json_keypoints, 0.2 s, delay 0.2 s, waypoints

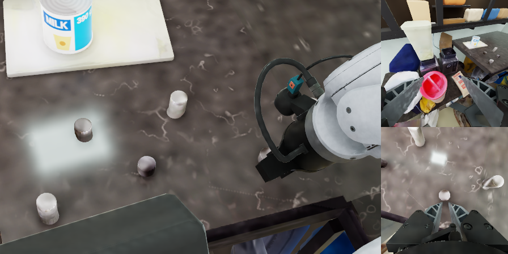R 288 -345 22, 28 2 -96, 22 -98 5, 13. L 255 393 204, 75 -33 -58, -40 -91 0, 83. Camera -3 6 692, 47 -32 -82, -38 -92 13
{"right": {"points": [254.6, -347.1, 137.5, 284.9, -329.3, 21.6, 292.0, -361.3, 23.1]}, "left": {"points": [165.3, 432.6, 273.2, 234.2, 346.3, 203.8, 275.6, 440.1, 204.0]}}

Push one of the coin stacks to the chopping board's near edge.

{"right": {"points": [280.6, -341.7, 135.8, 311.3, -323.7, 20.1, 318.1, -354.9, 21.5]}}
